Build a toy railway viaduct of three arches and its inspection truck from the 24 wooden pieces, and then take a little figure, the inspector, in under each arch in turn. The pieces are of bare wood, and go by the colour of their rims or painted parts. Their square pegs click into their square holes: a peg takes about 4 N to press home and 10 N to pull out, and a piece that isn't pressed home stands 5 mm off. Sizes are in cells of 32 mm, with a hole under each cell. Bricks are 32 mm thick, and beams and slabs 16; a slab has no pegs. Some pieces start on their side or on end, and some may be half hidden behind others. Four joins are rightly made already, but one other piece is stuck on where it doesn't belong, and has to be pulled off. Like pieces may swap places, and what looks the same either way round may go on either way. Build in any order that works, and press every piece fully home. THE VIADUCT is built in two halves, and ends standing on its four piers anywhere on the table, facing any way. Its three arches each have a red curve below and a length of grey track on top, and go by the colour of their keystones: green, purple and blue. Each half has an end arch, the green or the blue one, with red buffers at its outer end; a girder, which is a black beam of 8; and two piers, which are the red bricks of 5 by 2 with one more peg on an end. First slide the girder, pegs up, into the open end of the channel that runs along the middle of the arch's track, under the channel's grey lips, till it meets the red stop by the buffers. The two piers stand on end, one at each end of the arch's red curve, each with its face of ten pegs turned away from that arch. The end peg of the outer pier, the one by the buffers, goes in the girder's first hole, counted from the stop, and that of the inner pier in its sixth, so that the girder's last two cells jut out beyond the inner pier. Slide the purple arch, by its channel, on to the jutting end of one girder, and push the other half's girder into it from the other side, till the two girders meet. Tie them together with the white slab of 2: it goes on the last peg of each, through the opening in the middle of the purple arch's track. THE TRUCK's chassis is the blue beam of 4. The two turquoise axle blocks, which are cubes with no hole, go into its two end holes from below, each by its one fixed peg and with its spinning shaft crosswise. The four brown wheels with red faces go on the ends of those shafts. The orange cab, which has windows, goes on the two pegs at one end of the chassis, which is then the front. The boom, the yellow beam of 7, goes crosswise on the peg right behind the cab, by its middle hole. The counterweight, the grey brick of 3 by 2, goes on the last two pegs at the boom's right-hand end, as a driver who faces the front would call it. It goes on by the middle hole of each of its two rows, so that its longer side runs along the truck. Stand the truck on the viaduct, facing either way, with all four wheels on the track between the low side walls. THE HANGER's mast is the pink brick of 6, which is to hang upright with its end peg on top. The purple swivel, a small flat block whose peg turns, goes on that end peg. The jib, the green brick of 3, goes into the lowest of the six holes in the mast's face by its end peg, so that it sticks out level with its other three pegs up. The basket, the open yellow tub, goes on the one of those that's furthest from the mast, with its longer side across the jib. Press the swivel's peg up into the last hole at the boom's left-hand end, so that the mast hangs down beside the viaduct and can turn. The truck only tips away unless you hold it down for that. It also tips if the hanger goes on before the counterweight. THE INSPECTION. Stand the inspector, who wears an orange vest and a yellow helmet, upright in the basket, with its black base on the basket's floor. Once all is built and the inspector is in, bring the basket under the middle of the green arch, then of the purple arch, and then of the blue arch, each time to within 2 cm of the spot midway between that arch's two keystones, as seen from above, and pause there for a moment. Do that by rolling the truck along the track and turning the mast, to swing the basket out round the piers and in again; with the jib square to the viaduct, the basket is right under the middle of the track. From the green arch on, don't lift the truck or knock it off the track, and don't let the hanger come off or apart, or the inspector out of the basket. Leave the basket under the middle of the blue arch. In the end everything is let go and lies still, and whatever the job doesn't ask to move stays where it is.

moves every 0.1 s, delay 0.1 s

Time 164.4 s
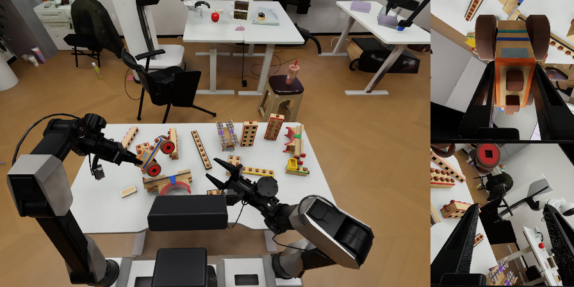C551 R499637335417487555539416539061 L434648347568573508446542573031

L465515505496492510490
L465515505496492510490
L465515505496492510490
L465515505496492510490
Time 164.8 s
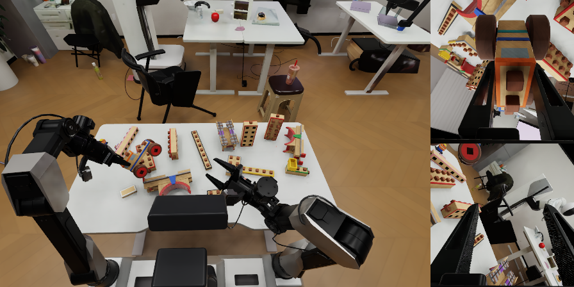C551 R499637335417487555539416539061 L421654349555583511432537564031

L465515504496493509490
L465516504496493509490
L464516504495492510490
L466515504495492510490
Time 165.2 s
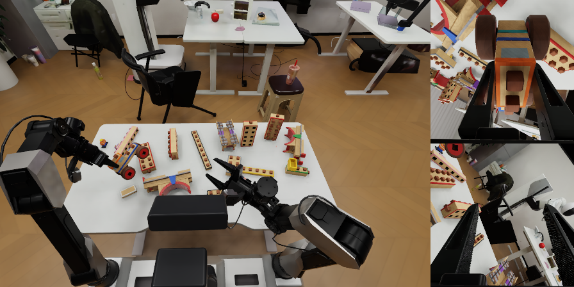C551 R499637335417487555539416539061 L405660350540591511421529554031

L466515504496492510490
L465516504496492510490
L464516504496492510490
L464516505496492510490
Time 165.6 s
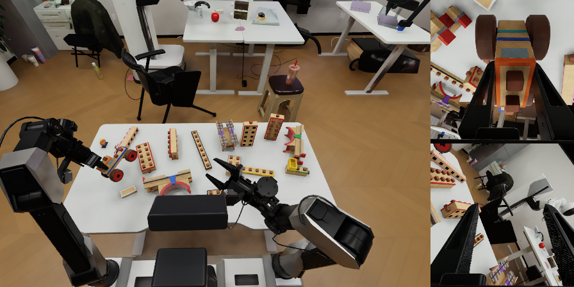C551 R499637335417487555539416539061 L393665350528596509413522544031

L464515505496492510490
L465515505497492510490
L465516505497492510490
L466516504496492510490
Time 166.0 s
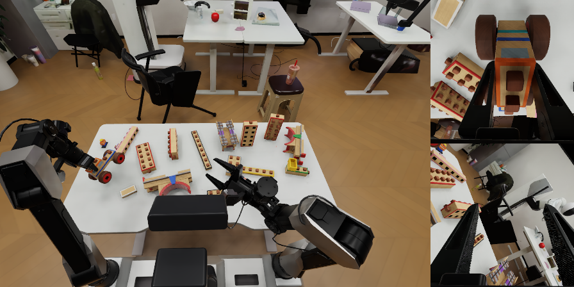C551 R499637335417487555539416539061 L380671351514599506406511533031

L469515503496493508490
L479511503498496506490
L486512502499497504490
L491515501499498503490
